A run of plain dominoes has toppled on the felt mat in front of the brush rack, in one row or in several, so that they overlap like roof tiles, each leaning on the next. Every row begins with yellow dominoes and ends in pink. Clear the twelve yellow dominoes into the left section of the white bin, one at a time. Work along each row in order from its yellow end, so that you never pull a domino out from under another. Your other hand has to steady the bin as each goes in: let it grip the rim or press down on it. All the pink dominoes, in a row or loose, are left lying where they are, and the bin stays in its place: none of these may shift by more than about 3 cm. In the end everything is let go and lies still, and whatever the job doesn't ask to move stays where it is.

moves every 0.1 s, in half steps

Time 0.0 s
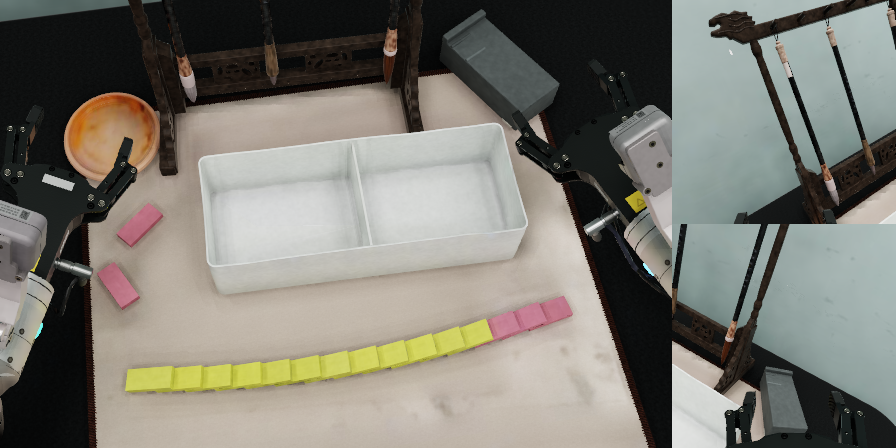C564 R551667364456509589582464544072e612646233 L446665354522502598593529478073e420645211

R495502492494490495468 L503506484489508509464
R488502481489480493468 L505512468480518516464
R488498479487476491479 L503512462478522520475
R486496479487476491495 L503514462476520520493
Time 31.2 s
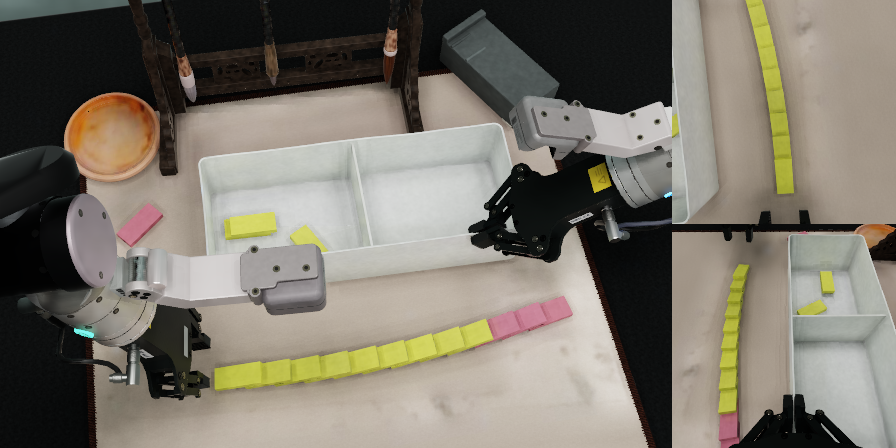C564 R532686335424564490487500599002e610610275 L472689307526597502505500400028e406596252

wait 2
L508518501500498500508
L516532501500498500508
L518532498498500498506
L512526499
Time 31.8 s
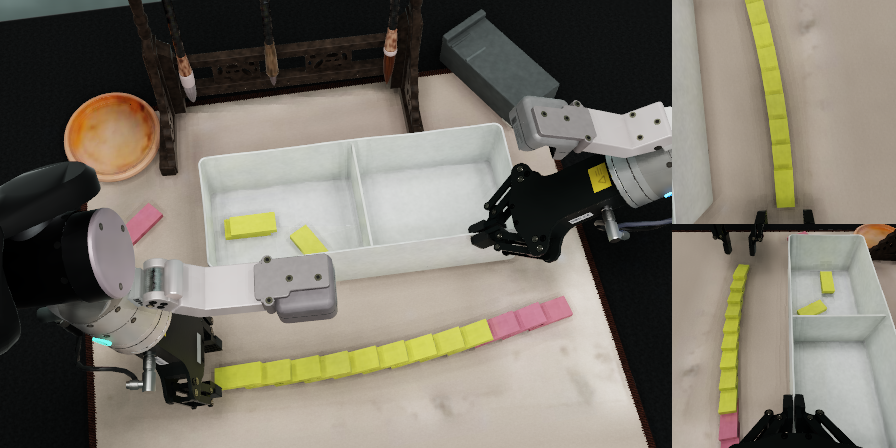C564 R532686335424564490487500599002e610610275 L474694307526597502506500400036e408599253

L510522499
L510520499
L508516499
L506514499
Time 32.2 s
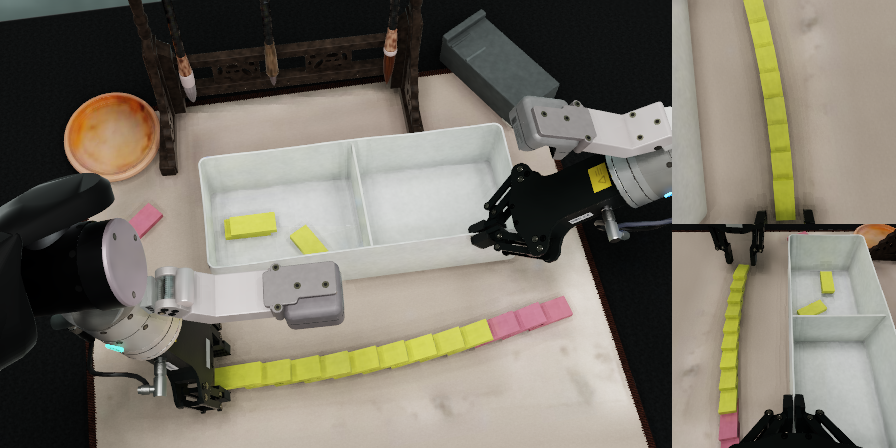C564 R532686335424564490487500599002e610610275 L476698307526596502506500400036e409601254

L506514499
L506516499
L506514501
L504508500
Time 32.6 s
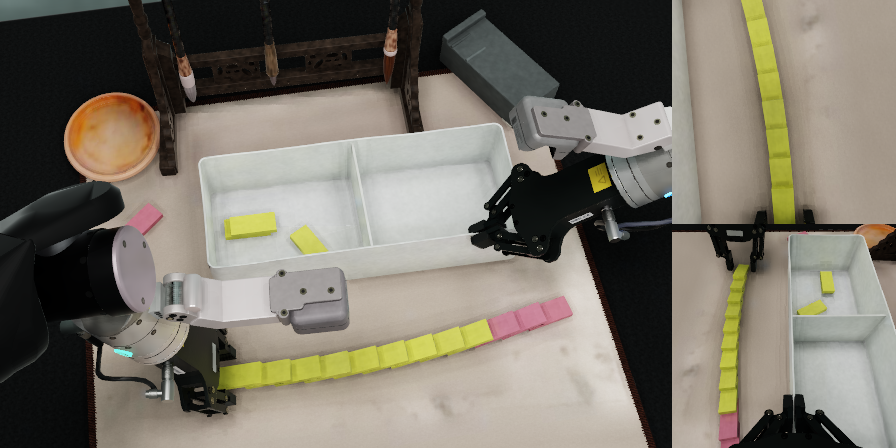C564 R532686335424564490487500599002e610610275 L477700307526596502506500400036e410602254

hold
hold
hold
L500500500500500500473
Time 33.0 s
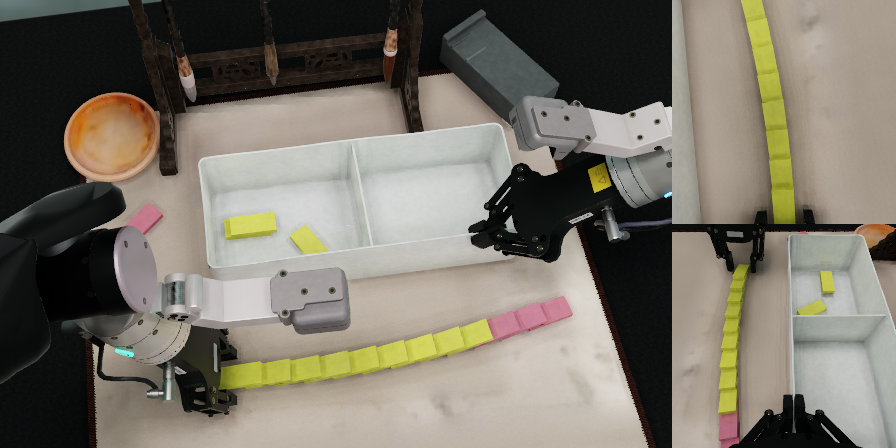C564 R532686335424564490487500599002e610610275 L477700307526596502506500400032e411603255

L500500500500500500473
L500500500500500500483
L500500500500500500491
L500500500500500500491
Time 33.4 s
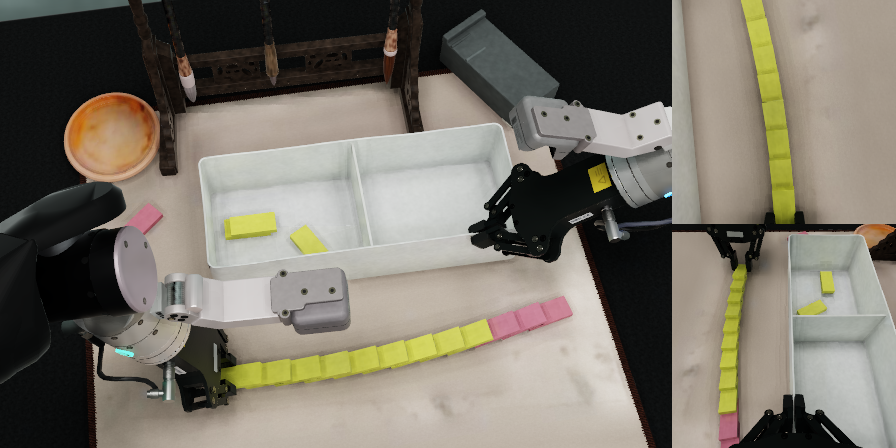C564 R532686335424564490487500599002e610610275 L477700307526596502506500400019e410602255

L500500500500500500491
L500476500
L500450500500498500490
L507418517504486498490
